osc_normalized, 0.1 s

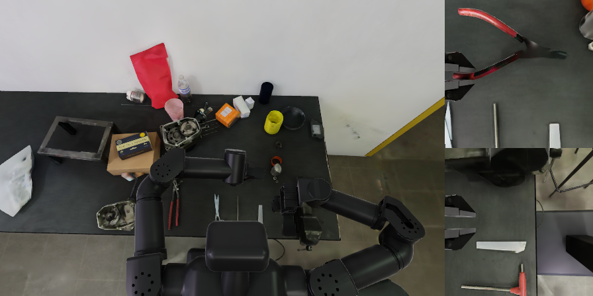R 265 -200 125, -2 2 -100, 1 100 2, 16. L 402 -9 64, 0 0 -100, -100 8 0, 11. Camera 61 30 1219, 41 1 -91, 2 -100 0

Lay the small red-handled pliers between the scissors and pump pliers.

[0.000, 0.000, 0.000, 0.000, 0.000, 0.000, 0.68, -0.037, 0.025, 0.000, -0.001, 0.004, 0.079, 1.00]
